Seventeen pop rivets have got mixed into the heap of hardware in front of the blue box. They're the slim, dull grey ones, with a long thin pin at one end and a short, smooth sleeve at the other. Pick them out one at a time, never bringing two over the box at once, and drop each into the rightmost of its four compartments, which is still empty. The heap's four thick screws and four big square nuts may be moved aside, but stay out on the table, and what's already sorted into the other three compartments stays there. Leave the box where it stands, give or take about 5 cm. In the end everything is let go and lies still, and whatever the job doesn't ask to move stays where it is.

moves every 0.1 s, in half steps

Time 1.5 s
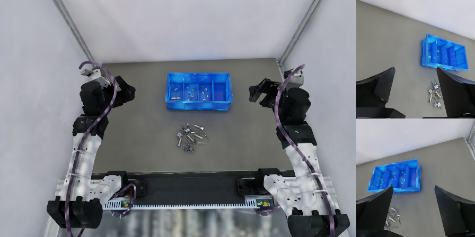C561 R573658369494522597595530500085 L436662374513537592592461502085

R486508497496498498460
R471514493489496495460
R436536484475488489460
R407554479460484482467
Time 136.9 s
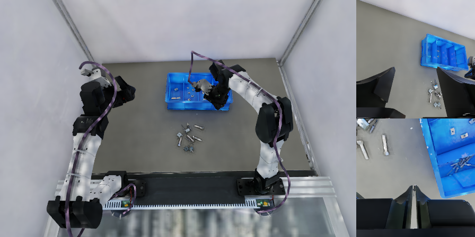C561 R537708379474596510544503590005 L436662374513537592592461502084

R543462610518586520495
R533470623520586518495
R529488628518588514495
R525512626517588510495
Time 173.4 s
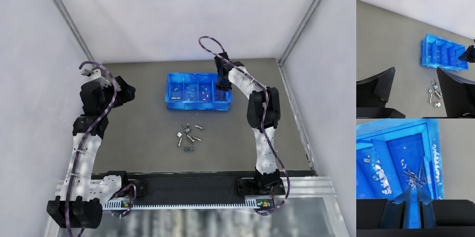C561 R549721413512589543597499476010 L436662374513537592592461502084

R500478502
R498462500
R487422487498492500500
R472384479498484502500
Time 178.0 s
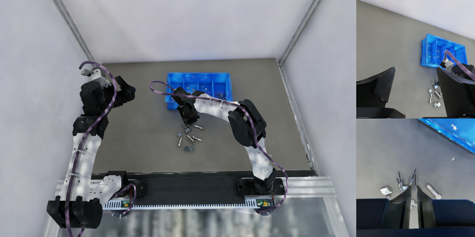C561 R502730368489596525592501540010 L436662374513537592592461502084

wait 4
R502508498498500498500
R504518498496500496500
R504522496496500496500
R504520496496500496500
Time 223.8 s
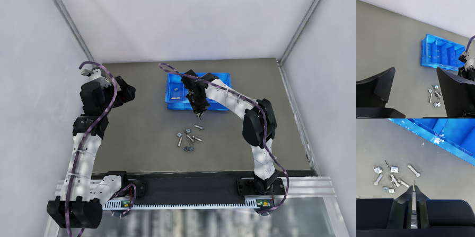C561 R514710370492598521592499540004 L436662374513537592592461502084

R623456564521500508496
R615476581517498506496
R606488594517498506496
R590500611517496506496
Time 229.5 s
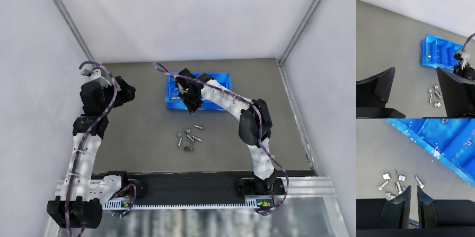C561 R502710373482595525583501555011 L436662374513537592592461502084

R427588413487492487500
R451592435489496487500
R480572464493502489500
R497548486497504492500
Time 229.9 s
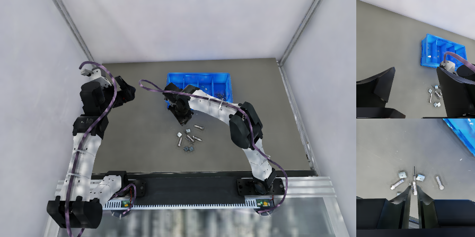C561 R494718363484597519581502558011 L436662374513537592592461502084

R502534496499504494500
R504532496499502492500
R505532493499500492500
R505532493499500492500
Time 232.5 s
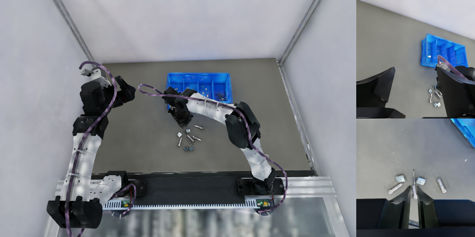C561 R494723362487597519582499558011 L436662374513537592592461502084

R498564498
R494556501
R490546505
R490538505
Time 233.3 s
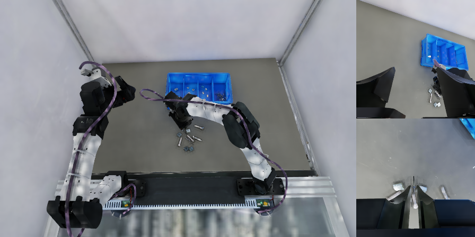C561 R494731362486597520581499558011 L436662374513537592592461502084

R500532496
R500530496
R502528496
R502526496
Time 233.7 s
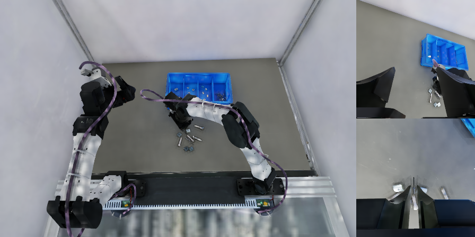C561 R494732362486597520581499558011 L436662374513537592592461502084

R502526496
R502522496
R500514496
R498504498
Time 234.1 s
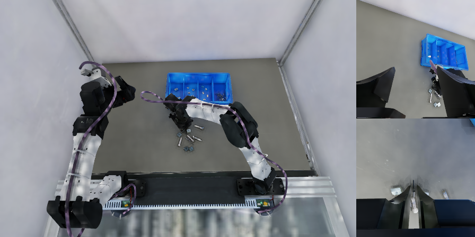C561 R495734362487597519581499559011 L436662374513537592592461502084

hold
hold
R498502498500500502489
R498502498500500502489
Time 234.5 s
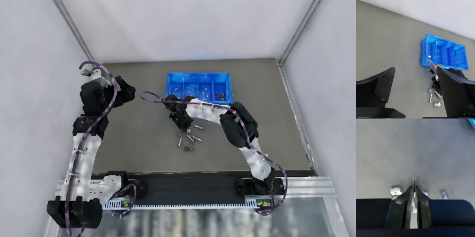C561 R495734362488597520581498559005 L436662374513537592592461502084

R496502498500500502494
R496502498
R496502498
R496502498
R496502498
R496502498
R496502498
R496502498
R496502498
R496502498
R496502498
R496502498
R498484498
R500468498
R523430506502504504496
R545392511505508506496
R583364524507514507496
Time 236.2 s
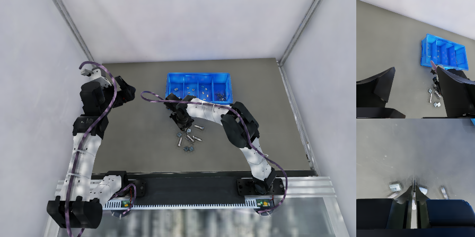C561 R497731362488597519581498559005 L436662374513537592592461502084

R611344539511518511496
R638358550513520511496
R648382551511520509496
R646412553509516505496
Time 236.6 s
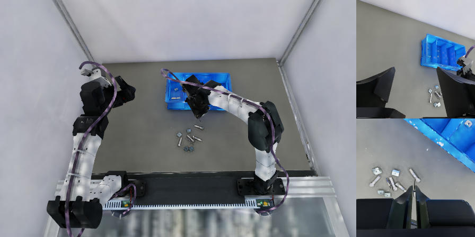C561 R512713370485595527586499550004 L436662374513537592592461502084

R641428560509514505496
R631440577511512505496
R622446590511512505496
R602454608513512507496
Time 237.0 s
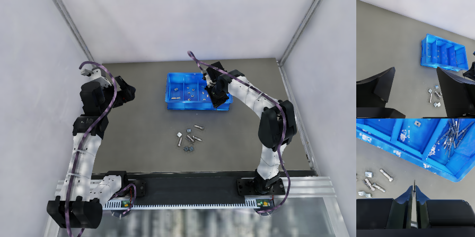C561 R536707383487594532592499540004 L436662374513537592592461502084

R582456630517510508496
R557490641517510508496
R542524640513512507496
R523556606511508505496
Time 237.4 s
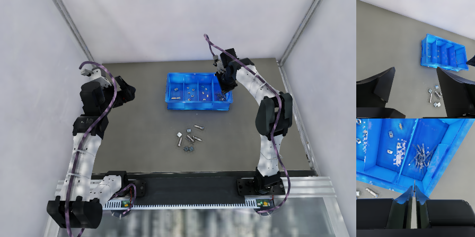C561 R546709403488592538595499532004 L436662374513537592592461502084

R510570581513506505496
R501554548513502507496
R499536534513502507496
R501512528511502505496
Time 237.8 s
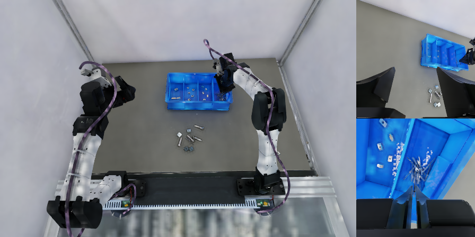C561 R547720408488591539595499531004 L436662374513537592592461502084

R500498524511502505496
R502490520508502503496
R506490516506502503496
R507490511
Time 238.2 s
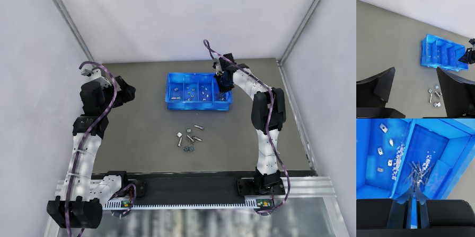C561 R546720410487590541595499531004 L436662374513537592592461502084

R507492511
R505492510
R505492508
R505494506
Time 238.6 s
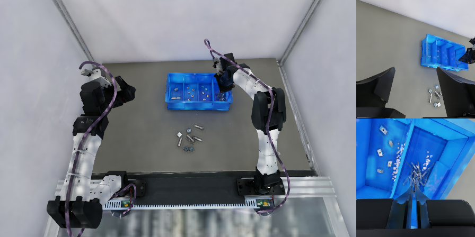C561 R547720411487590542595499531004 L436662374513537592592461502084

R502494504
R498494502
R498494502
R498494502
R498494502
R498494502
R498494500
R498494502
R498494502
R500494502
R500494502
R500496502
R500496502
R500496500
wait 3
R500498500500500500514
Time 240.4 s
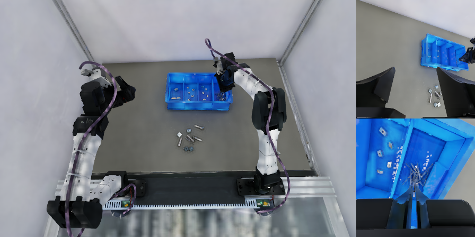C561 R547720411487590542595500531005 L436662374513537592592461502084

R500498500500500500505
hold
hold
hold
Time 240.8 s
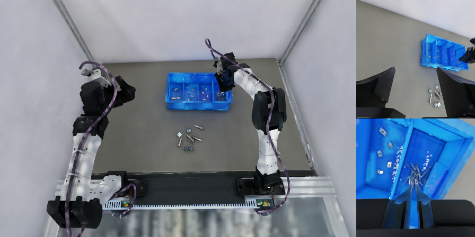C561 R547720411487590542595500531008 L436662374513537592592461502084

hold
hold
R500484498
R500468496
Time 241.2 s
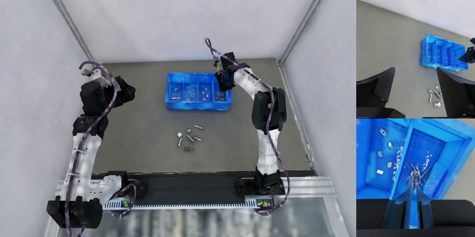C561 R547719411487589543595500531008 L436662374513537592592461502084

R486434479496496498500
R472408463492492497500
R444418425485488495500
R415440392479482492500
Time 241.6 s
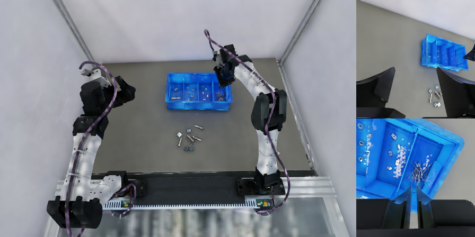C561 R543707410485590542594500534008 L436662374513537592592461502084

R399480362473480489500
R397504354471480487500
R407520359473484487500
R417530360472488485500
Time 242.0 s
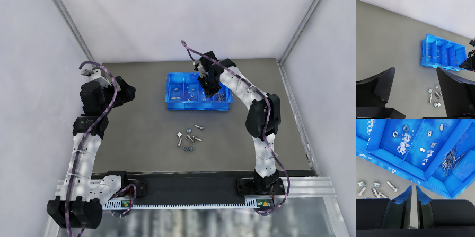C561 R524706391483594529588501548008 L436662374513537592592461502084

R422540363474490483500
R422544367476490482500
R422552369478490482500
R425562373478490480500
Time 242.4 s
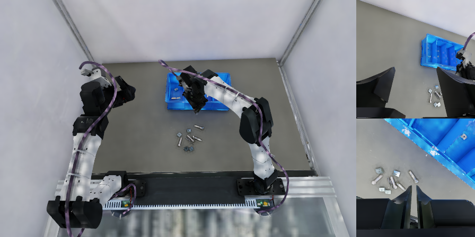C561 R508709373485597520582502557008 L436662374513537592592461502084

R429578379478490480500
R434596382475490476500
R456600402477496476500
R474594422482500478500
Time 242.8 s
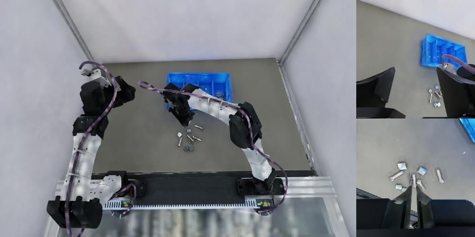C561 R495718358488599511577502564008 L436662374513537592592461502084

R497566450488504483500
R509544473493506487500
R512536483495506488500
R513534485495506488500
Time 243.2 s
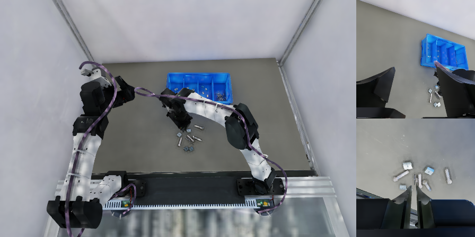C561 R494720355490599509578502563008 L436662374513537592592461502084

R513534485495504488500
R513534485495504488500
R513532487495502488500
R511526487497502490500
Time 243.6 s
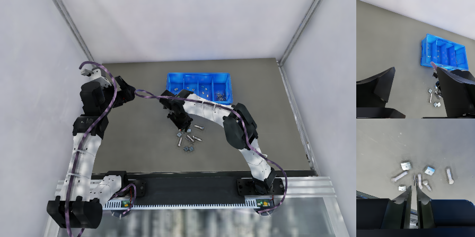C561 R495723354494599508579500562008 L436662374513537592592461502084

R505514493
R504502496
R500496502
R500494502
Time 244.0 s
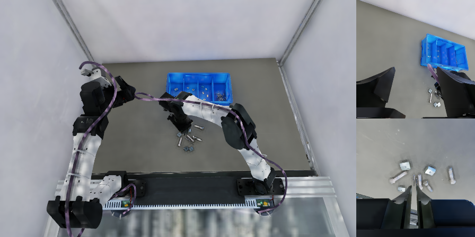C561 R496725353496600507579499561008 L436662374513537592592461502084

R500494502
R498494502
R498496502
R498496502
R498496502
R498496502
R498496502
R498496502
R500496502
R498496502
R498496500
R498496502
R500496502
R498506502502500504500
R496518502503502506500
R496530500505504508500
R498536500505506508500
R496524502505506508500
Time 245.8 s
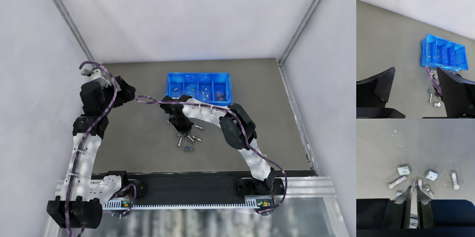C561 R497730352496600508579499561008 L436662374513537592592461502084

R490510505505504510500
R491498507505504510500
R494496505503504506500
R498492500
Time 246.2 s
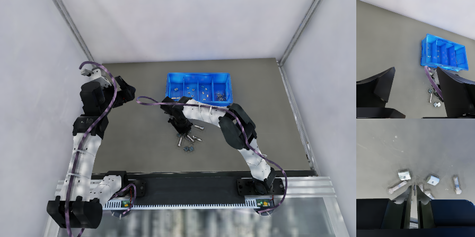C561 R496732353494599509580499560008 L436662374513537592592461502084

R500490500
R500490500
R500490500
R500490500
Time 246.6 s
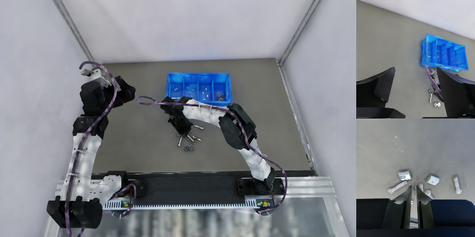C561 R495732353493599509580500560008 L436662374513537592592461502084

R500492500
R500494500
hold
hold
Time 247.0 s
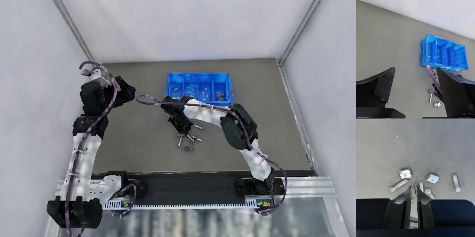C561 R495730353492599510581500559008 L436662374513537592592461502084

R502504500
R502504500
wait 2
R502512498
R504520498498498496500
R506524495497498494500
R504524498495498494500
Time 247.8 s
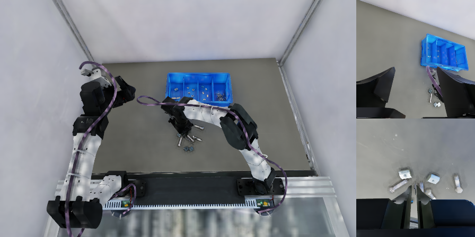C561 R496731353492599509581500559008 L436662374513537592592461502084

R504526498495498494500
R506528497495500492500
R504528498495498492500
R506528497495498492500
R506528497495498492500
R506528497495498492500
R504528498495498492500
R506528497495498492500
R504524498497498494500
R500510500
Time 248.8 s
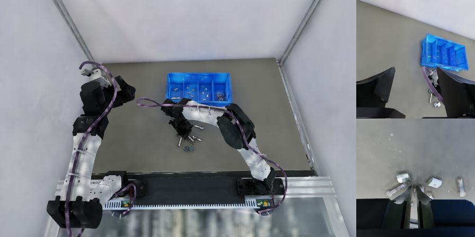C561 R496735352495600507581500559008 L436662374513537592592461502084

hold
hold
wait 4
R500500502500500500492
R500500502500500500492
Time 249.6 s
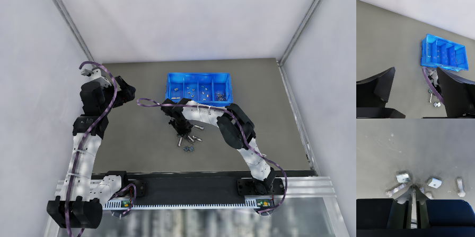C561 R496735352495600507580499560004 L436662374513537592592461502084

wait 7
R500490500502502500496
R500480500502502502496
R500452500507502505496
R500424502511500507496
R502402500513500511496
R500382502515502513496
R498390500515500513496
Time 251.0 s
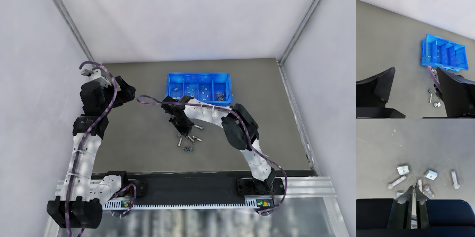C561 R496727353493599511580499560004 L436662374513537592592461502084

R498410498513500511496
R501442494509500505496
R503460490
R503466490
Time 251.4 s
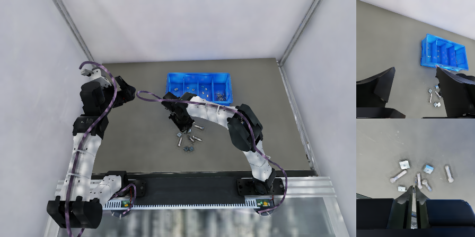C561 R497722353491599513580499559004 L436662374513537592592461502084

R499466492
R497466492504500504496
R497466492505500506496
R497466492505500506496
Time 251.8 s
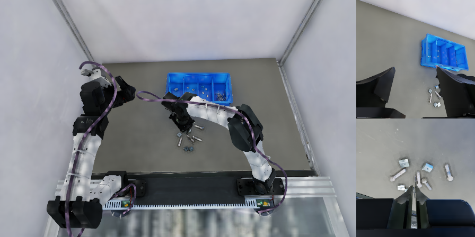C561 R497721353491599514580499560004 L436662374513537592592461502084

R495470494505500506496
R498484496
hold
R502512500
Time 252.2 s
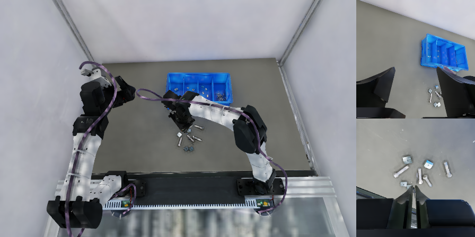C561 R496716352488598516580500560004 L436662374513537592592461502084

R502512500
R502512500
R502512500
R502512500
R502512500
R502512500
R502510500
R502510500
R502510500
R502506500
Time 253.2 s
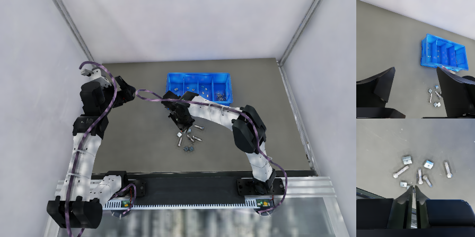C561 R496717352489598516580500560004 L436662374513537592592461502084

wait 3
R515494509
R530488515502502502496
R568472537504508504496
R604454556509512507496
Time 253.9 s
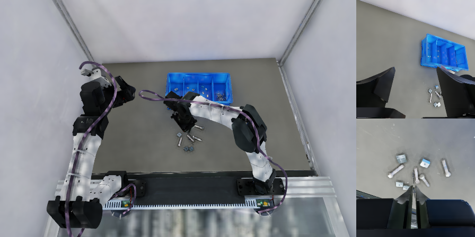C561 R502720353493599514582498558004 L436662374513537592592461502084

R625424580515516513496
R626406594522514520496
R619412602524512520496
R615430603522508516496
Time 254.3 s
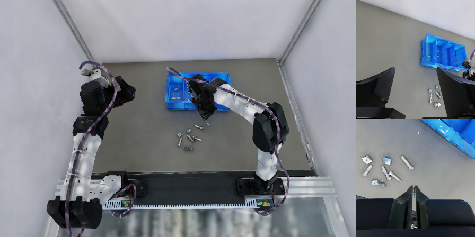C561 R523710368490597523589498546004 L436662374513537592592461502084

R606450612520506514496
R597458621522506514496
R575458641524506516496
R557462661528506515496
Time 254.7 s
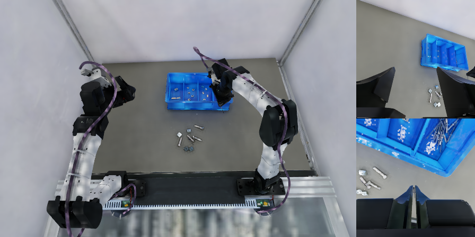C561 R541706386490595531593498536004 L436662374513537592592461502084

R536490671526506513496
R527516668523506512496
R512548634519504510496
R500566602517500508496
